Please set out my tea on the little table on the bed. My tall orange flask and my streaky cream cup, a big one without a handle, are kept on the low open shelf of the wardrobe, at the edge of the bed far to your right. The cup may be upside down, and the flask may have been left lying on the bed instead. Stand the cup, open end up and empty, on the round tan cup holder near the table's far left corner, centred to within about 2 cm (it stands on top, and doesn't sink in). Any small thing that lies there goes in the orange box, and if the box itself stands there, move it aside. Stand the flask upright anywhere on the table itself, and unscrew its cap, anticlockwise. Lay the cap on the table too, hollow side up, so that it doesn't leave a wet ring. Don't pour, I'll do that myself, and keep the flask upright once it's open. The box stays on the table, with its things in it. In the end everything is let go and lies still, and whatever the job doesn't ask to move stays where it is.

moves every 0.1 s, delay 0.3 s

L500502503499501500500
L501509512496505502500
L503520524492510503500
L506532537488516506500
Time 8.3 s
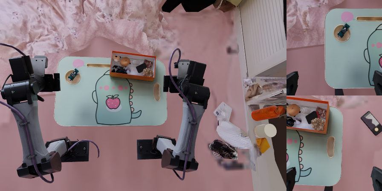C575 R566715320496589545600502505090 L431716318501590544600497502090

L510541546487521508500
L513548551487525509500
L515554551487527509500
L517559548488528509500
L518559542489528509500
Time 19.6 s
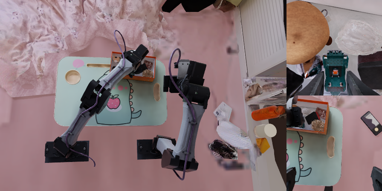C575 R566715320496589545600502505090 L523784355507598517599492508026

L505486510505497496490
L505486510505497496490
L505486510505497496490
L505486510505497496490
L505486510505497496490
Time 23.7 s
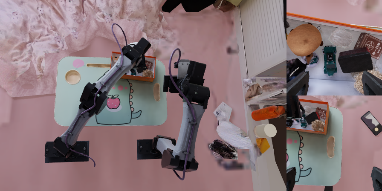C575 R566715320496589545600502505090 L525767359511596524599486510069

L492488489
L493491491
L495493493
L496496494
L497499495
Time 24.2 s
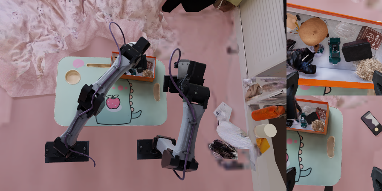C575 R566715320496589545600502505090 L522761355510597523599488510089

L497501495
L497501495
L498501496
L498500497
L499500498
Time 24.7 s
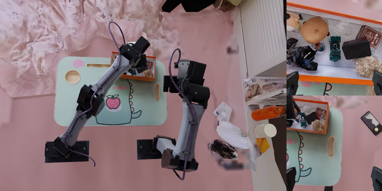C575 R566715320496589545600502505090 L522759355510597523599488510089

hold
hold
L498496500500500499500
L491485502501501496500
L482468503501503493500
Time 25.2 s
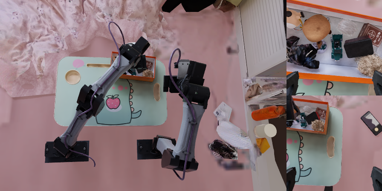C575 R566715320496589545600502505090 L521759354509597522599489510089

L473448506503505488500
L462431509506507484500
L452423502508509482500
L450419494510512481500
L452419485512514481500
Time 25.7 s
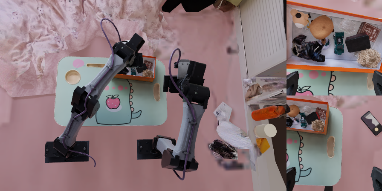C575 R566715320496589545600502505090 L515749353515596522598483507089

L456423479515516481500
L458431470516517483500
L463440466517517486500
L471447466518517488500
L480458469517516490500
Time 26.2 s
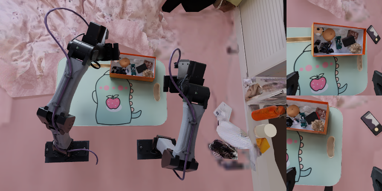C575 R566715320496589545600502505090 L491715348537585536592462494089

L488470476514514492500
L496483487509511494500
L502493498505508496500
L505500505502506497500
L505503508500504498500
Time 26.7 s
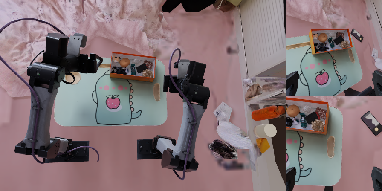C575 R566715320496589545600502505090 L477694332552571548585455473089

L504502508500503498500
L504502508500502498500
L504502509500502497500
L503502509
L503502509
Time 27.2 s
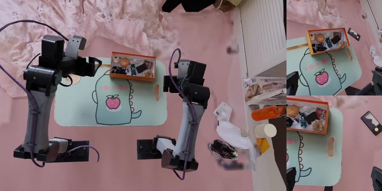C575 R566715320496589545600502505090 L477693330555569547583455467089

L503501507
L502499505
L501498502
hold
hold
